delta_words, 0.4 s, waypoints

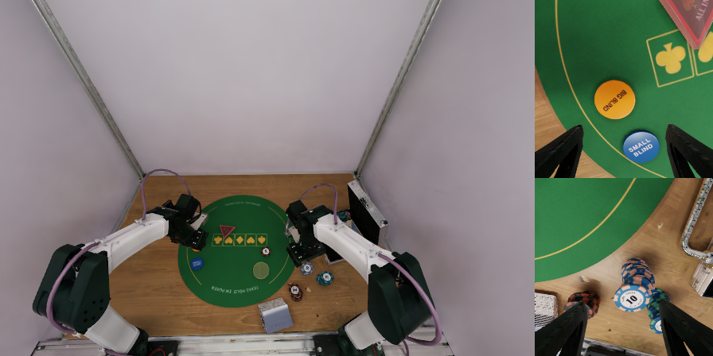R 134 721 307, 1 100 -2, 90 0 44, 57. L -262 751 383, 6 98 20, 96 0 -29, 66. Camera 817, 1 72 69, 100 -1 0

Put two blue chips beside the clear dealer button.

R right 16 up 1 near 13 tipaway 1 cw 1 open 1 L left 3 down 12 away 11 tipaway 2 ccw 2 tipright 1 open 1
